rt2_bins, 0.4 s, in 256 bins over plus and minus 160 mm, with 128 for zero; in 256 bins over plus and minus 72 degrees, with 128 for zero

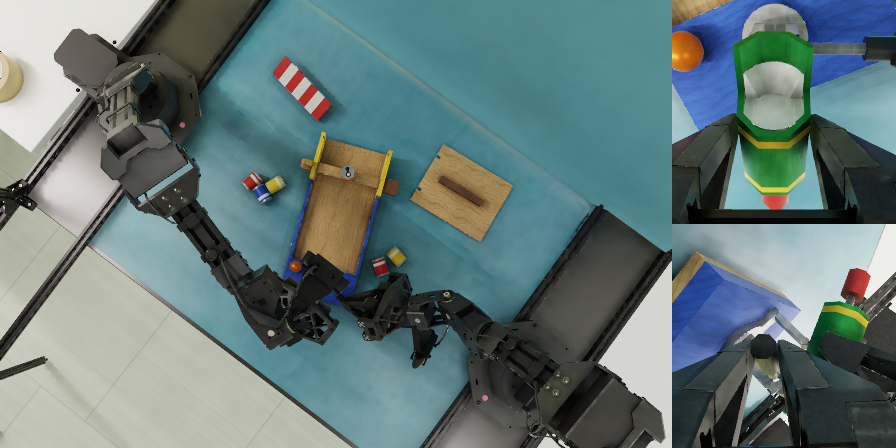R -82 -106 68, -49 64 -59, -73 7 68, 11. L -123 -28 80, 24 -2 -97, -3 -100 2, 33. Camera -27 -23 1068, 5 3 -100, 59 -81 0

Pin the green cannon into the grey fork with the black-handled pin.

0 128 130 128 128 128 128 255 128 128 128 128 128 128 255
